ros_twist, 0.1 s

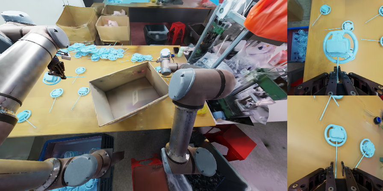R 773 -261 76, 29 -24 -93, 39 -86 34, 23. L 509 526 302, -11 11 -99, 99 5 -10, 5. Camera 75 18 755, 51 -5 -86, -5 -100 3

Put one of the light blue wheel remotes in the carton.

right_twist: {linear: {x: 0.000, y: 0.000, z: 0.000}, angular: {x: -0.03, y: 0.01, z: 0.01}}
right_gripper: {position: 0.023}
left_twist: {linear: {x: -0.008, y: -0.287, z: 0.081}, angular: {x: -0.09, y: -0.08, z: 0.65}}
left_gripper: {position: 0.000}
